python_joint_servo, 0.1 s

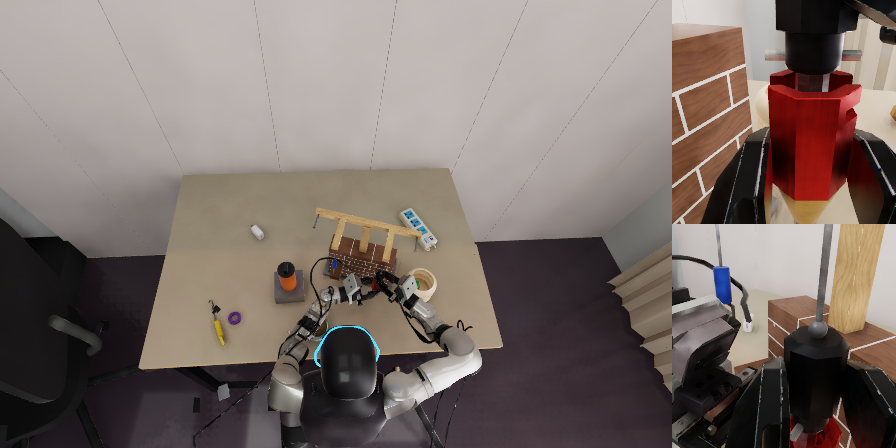R joints -85 -83 117 -8 95 -46 22, 344 -108 206, 65 76 -1, 76 -65 0, 28. L joints -49 4 -25 26 -23 5 -42, 344 -110 140, 29 -96 2, -96 -29 -1, 34. Camera -128 33 1189, 56 0 -83, 4 -100 3
right.servo_j([-1.487, -1.444, 2.039, -0.136, 1.653, -0.811, 0.391])
right.gripper.move(0.028)
left.servo_j([-0.859, 0.067, -0.440, 0.448, -0.397, 0.094, -0.725])
left.gripper.move(0.034)

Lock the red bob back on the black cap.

right.gripper.move(0.000)
left.servo_j([-0.878, 0.075, -0.432, 0.460, -0.414, 0.099, -0.756])
left.gripper.move(0.000)
